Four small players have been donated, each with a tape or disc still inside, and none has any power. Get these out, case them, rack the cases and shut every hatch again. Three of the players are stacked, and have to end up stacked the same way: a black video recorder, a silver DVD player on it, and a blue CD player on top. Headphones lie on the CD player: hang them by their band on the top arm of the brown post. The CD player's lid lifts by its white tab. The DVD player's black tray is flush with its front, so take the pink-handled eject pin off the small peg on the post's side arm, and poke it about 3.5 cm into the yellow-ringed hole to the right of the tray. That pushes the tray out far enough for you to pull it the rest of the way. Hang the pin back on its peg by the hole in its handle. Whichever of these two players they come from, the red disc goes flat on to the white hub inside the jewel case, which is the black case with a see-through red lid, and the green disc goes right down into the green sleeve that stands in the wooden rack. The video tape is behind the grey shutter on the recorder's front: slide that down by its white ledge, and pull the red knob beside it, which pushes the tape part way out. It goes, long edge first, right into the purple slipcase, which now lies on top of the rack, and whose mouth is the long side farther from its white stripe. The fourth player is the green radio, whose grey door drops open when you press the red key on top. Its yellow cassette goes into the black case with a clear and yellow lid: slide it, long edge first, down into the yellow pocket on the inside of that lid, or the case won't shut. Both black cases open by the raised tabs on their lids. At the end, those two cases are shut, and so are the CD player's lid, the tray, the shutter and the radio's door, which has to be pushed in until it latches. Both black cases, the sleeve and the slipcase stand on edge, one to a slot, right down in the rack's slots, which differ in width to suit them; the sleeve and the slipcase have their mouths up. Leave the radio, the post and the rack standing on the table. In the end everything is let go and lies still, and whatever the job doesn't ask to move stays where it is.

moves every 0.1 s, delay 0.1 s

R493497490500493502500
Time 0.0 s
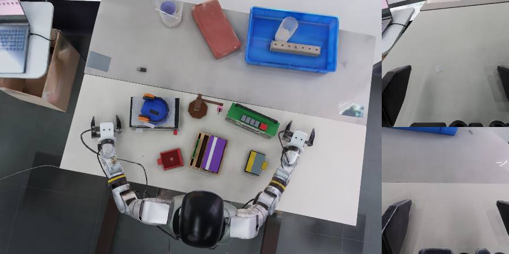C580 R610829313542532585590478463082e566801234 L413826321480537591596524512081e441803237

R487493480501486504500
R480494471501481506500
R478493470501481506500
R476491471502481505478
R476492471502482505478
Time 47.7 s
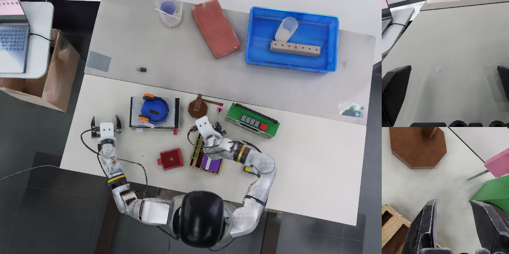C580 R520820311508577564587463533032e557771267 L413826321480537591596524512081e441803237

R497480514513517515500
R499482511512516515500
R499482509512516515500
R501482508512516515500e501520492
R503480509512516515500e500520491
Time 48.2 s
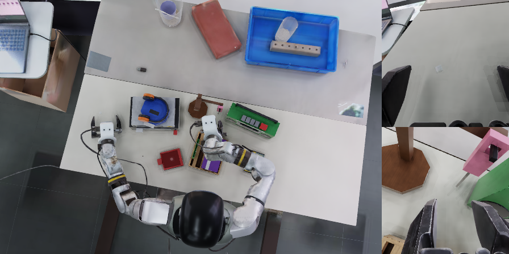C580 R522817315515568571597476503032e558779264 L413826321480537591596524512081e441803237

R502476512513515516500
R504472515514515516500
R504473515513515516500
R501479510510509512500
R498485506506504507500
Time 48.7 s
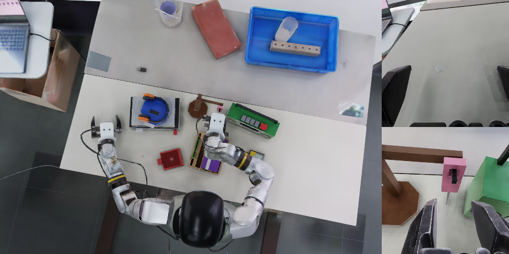C580 R525811319519561577598496479032e559784262 L413826321480537591596524512081e441803237

R498490503504501504500
R497491502503500503500
R496492502503499503500
R496492502502499502500
R496494502
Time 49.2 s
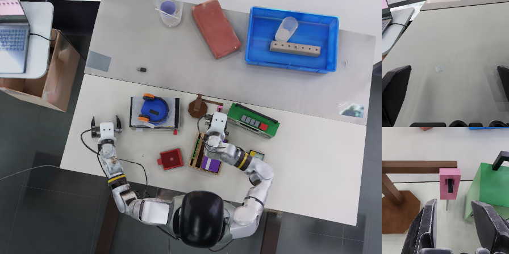C580 R525809320519559578597498477032e558785262 L413826321480537591596524512081e441803237

R498496501
R498497501
R499498500
hold
hold
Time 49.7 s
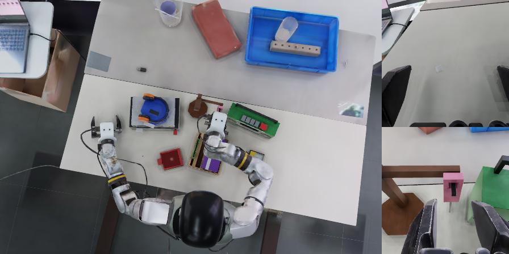C580 R524808320518559579598499478032e558785262 L413826321480537591596524512081e441803237

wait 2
R502504506500500501500
R503507510
R505509512501499501500
R504506510
R502506508
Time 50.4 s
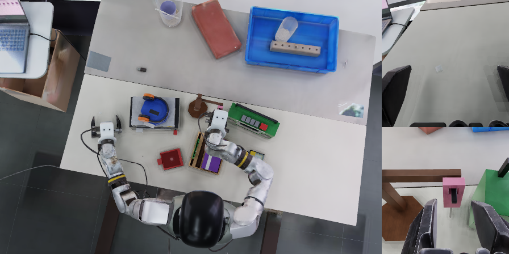C580 R525810323517559579598501479032e558785262 L413826321480537591596524512081e441803237

R503508507
R502507507
R502506506
R502505505
R501505506
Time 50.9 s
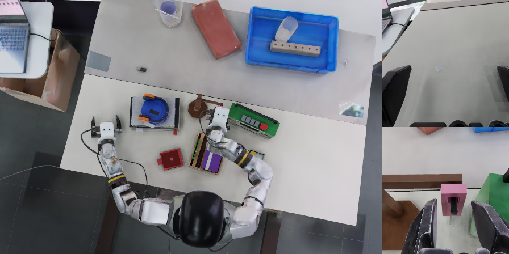C580 R526812325517559579598501479032e558785262 L413826321480537591596524512081e441803237

R501503504
R500502503
hold
hold
R500501500500500499492
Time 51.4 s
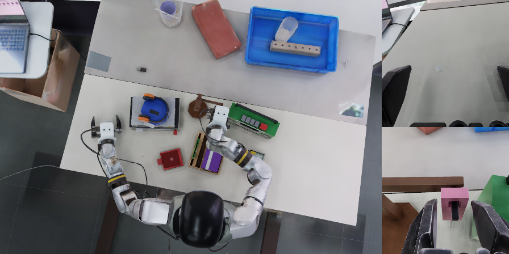C580 R526813327517559579598501479032e557785262 L413826321480537591596524512081e441803237

R500501500500500499492
R500501500500500499484
R500500500500500500484
R500500500500500500488
R500500500500500500492
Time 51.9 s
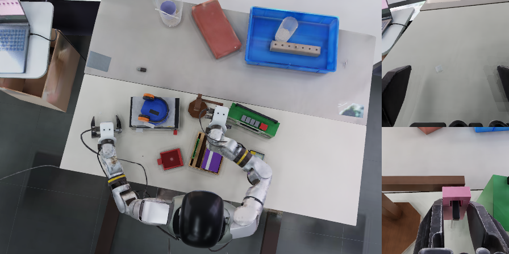C580 R526813327517559579598500479020e557785263 L413826321480537591596524512081e441803237

R500500500500500500492
R500500500500500500492
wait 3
R500499500
R500499500501501500490
R500499500
hold
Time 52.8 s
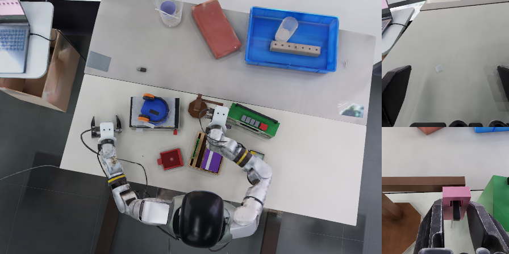C580 R526813327517558579598500478020e557785263 L413826321480537591596524512081e441803237

R499500498
R499500497
R498500495
R498500494
R499500494
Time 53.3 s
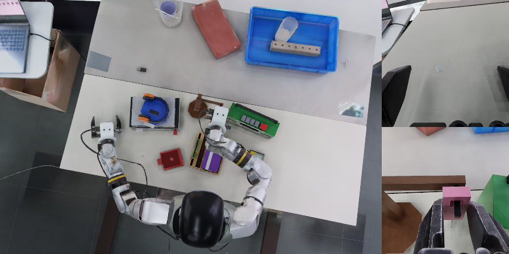C580 R525812326517558580598500478020e557785262 L413826321480537591596524512081e441803237

R500500495
R500500495
R500500495
R499500494
R499501494
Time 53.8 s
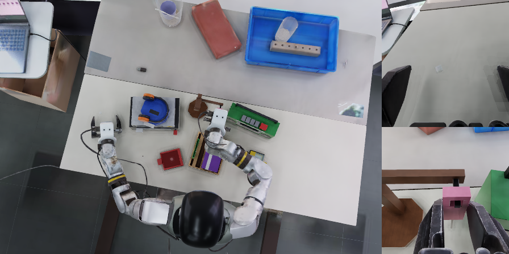C580 R525812324517558580598500478020e558786262 L413826321480537591596524512081e441803237

R499501494
R500501494
R500500494
R500500495
R499500493
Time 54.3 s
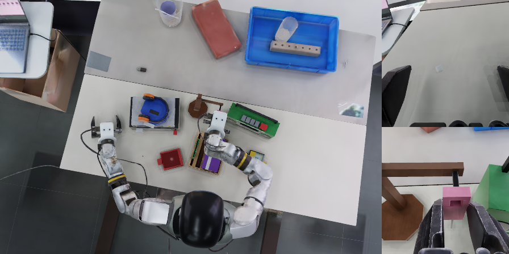C580 R524811321517558580598500479020e558786261 L413826321480537591596524512081e441803237

R499501492
R498501491
R498501491
R499501493
R500500496
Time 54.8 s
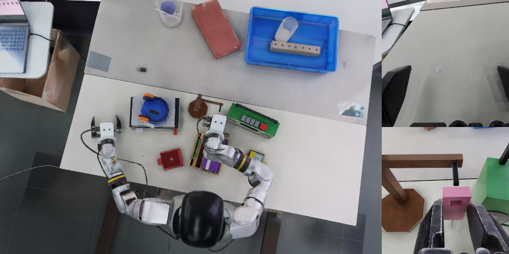C580 R524812318517558580598500479020e558787261 L413826321480537591596524512081e441803237

hold
hold
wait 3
R492498498506497496490
R483495497512494492490
R476492497517491490490
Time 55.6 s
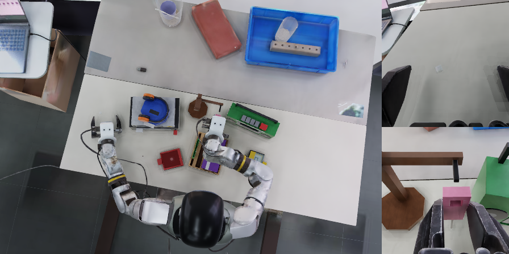C580 R521811318517553583598498481020e558788260 L413826321480537591596524512081e441803237

R474491496518490489490
R476491496519490488490
R475491495518490488490
R476491495518490487490e487512496
R476492495518490487490e487513495
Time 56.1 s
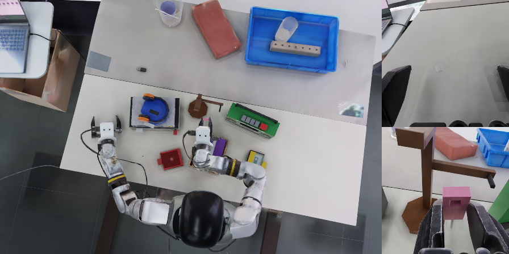C580 R511807316511526596599484493020e553791260 L413826321480537591596524512081e441803237

R477491495518490486490
R477490494518489486490
R477491492516489486490
R476491491516488486490
R476491491515488485490e495506496
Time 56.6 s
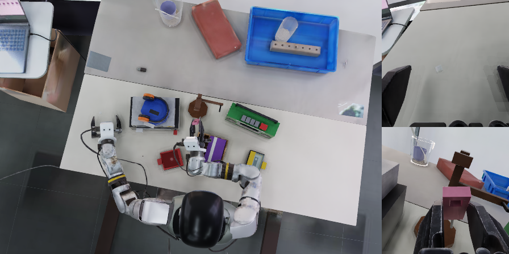C580 R501803313498500600594466502020e549793260 L413826321480537591596524512081e441803237

R477493490515487485490e497506495
R479491490515487485490
R480489490515487485490
R480493488513487483490
R480494486512487483490
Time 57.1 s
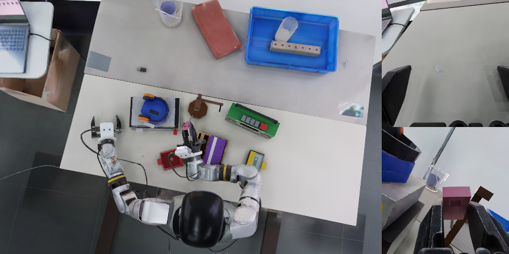C580 R492799309477482596583445510020e549793260 L413826321480537591596524512081e441803237

R481495485511486483490e504495503
R483496484511486483490e505495503
R484495483511487484490
R485496483511487483490
R486498483510487482490
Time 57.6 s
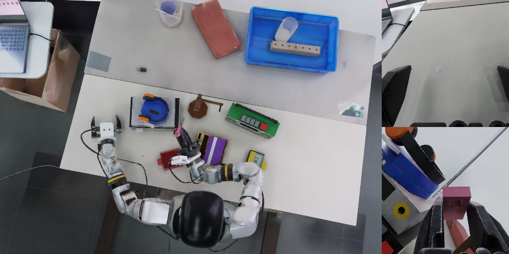C580 R484796302451475583562423513020e550787263 L413826321480537591596524512081e441803237

R487500482509487482490
R488503481508488481490
R488505481508488481490
R490506482508489480490
R491508483507489480490
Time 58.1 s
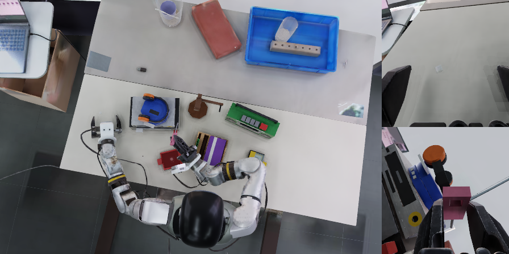C580 R480796295432480571539408511020e550781267 L413826321480537591596524512081e441803237

R493512484506490479490
R493514485506491479490
R494517488505492478490
R494518490505493478490
R496519496504494479490
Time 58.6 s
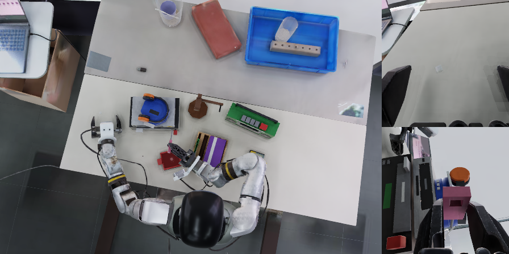C580 R476802289419500558504400506020e548772270 L413826321480537591596524512081e441803237

R497519500503495480490
R499516502503496484490
R500514505502498488490
R501512506502499490490
R500510507502499491490
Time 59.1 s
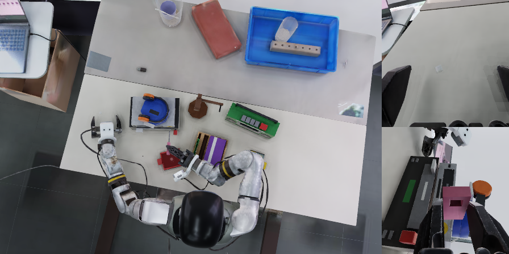C580 R475807289417515553484401502020e544767272 L413826321480537591596524512081e441803237

R500510507502499490490
R500510507501499491490
R501509506501499492490e499498500
R502506505501500495490
R501502504
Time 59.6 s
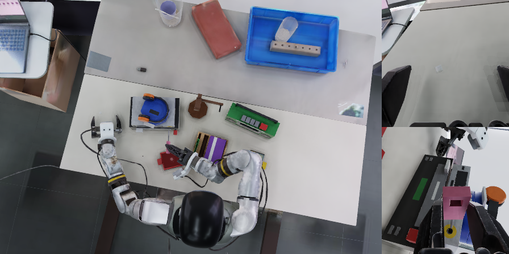C580 R475810290417523551474403501020e543766272 L413826321480537591596524512081e441803237

R501500504
R501500504
R501500504
R501500504
R501500504
R500500502
hold
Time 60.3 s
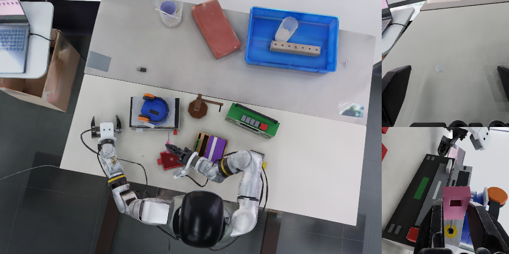C580 R475810291418523552473404500020e543766272 L413826321480537591596524512081e441803237

hold
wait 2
R500500502
R499500504
R499500504
R500499506
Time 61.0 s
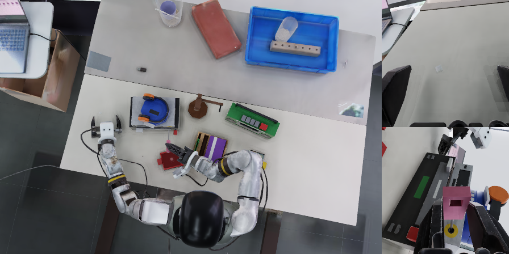C580 R475811292418523552473404501020e543766272 L413826321480537591596524512081e441803237

R500499503
R500499502
R500498501
hold
R500498504
R501499507
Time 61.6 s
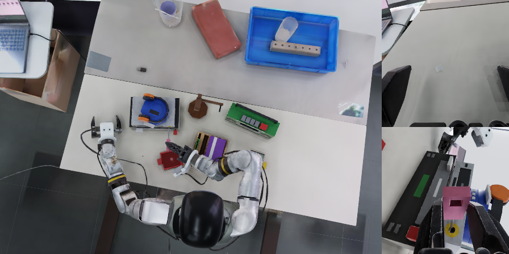C580 R475811292418523552473404501020e544766272 L413826321480537591596524512081e441803237

R500499508
R500499508
R500499506
R500500500500500500490
R500500500
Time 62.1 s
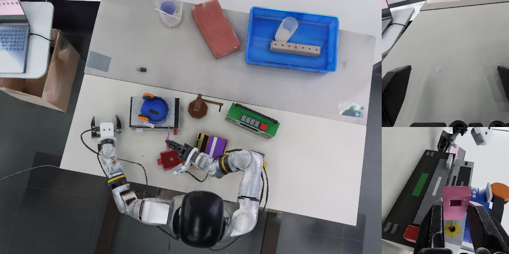C580 R475811294417523551474403501020e544765272 L413826321480537591596524512081e441803237

hold
hold
R500499503
R500499505
R501499507
R501499509
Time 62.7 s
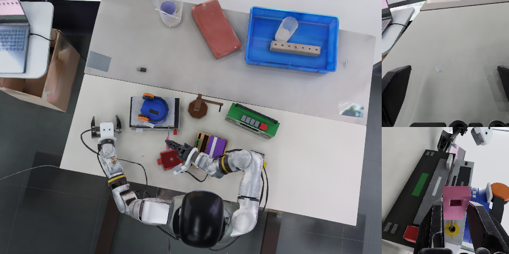C580 R475811294417523550474403502020e544765272 L413826321480537591596524512081e441803237

R500500500500500500490
R500500500
hold
hold
hold
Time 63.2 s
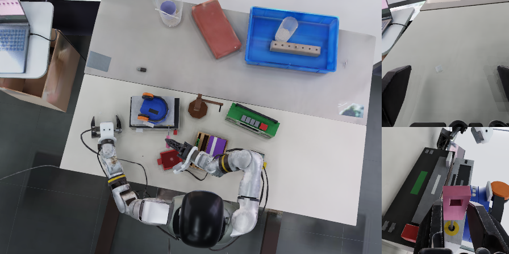C580 R475810295417523551474403501020e544765272 L413826321480537591596524512081e441803237

hold
R500500503
R500500506
R500499507
R500500508
R501500509
R500500508
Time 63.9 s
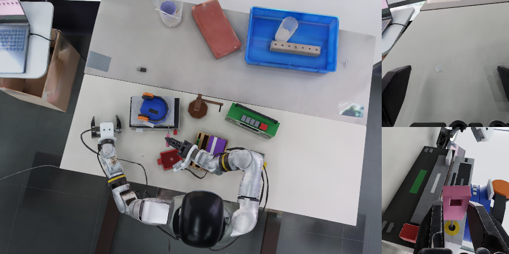C580 R475810297417523551475403502020e544765272 L413826321480537591596524512081e441803237

R501500508
R501500509
R500500508
R501500509
R502499509
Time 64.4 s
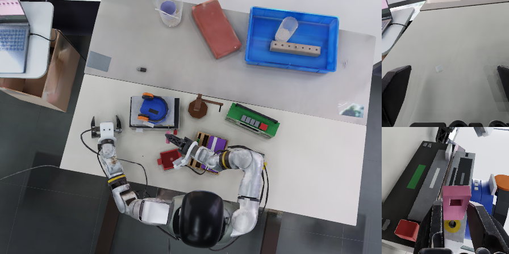C580 R475810300417522550475403502020e544765272 L413826321480537591596524512081e441803237

R504498508502501500490
R504498506
R504498505
R503498505
R503498505
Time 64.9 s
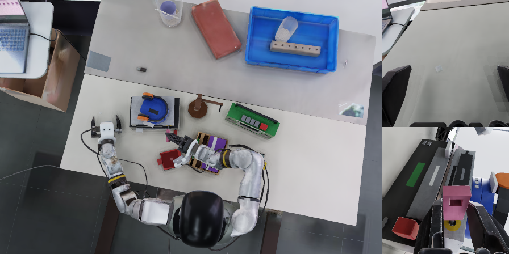C580 R475810301416522550475403502020e544765272 L413826321480537591596524512081e441803237

R503499505
R503499505
R503499505
R502499503
R502500502
R502500502
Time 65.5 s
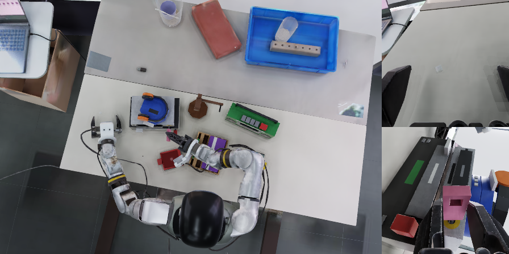C580 R475810301416522550475403501020e544765272 L413826321480537591596524512081e441803237

R501500502
R502500502
R501500504
R500500506
R500500506
R500500503
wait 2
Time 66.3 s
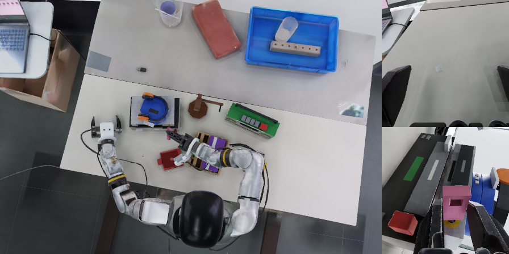C580 R475810303417522551475403501020e544765272 L413826321480537591596524512081e441803237

hold
R498500500499500500490
R498500500
R498500500
R498499499
R498499499
R498499499
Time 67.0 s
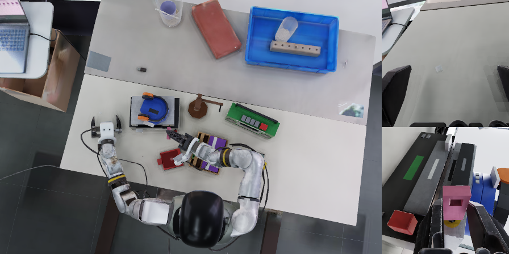C580 R475810303417522551475403501020e544765272 L413826321480537591596524512081e441803236

R498499499
R498499499
R498499498
R498499498
R498499498
R498499488499499500490 L505496495498508499500
R497499477 L511492490497515498500
R498499469 L516488486496520496500
R498499468500499501490 L517484487496521495500
R499494471497501508490 L517482486496521495486
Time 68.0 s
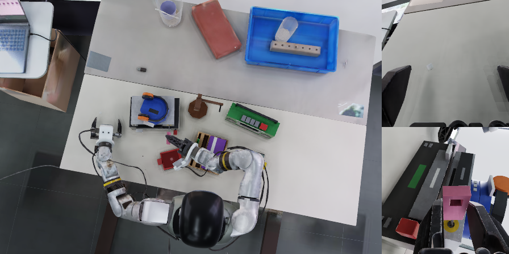C580 R475809295417522552475403501020e545766272 L418822316504542590597521486079e437799233

R499489475495504514490 L518484485495521495486
R500485481492507518490 L518483484495521495477
R500482486491508519490 L518484483495521495484
R501479494491509520490 L519484483495520495477
R501478499491509521490 L519482483496521496484
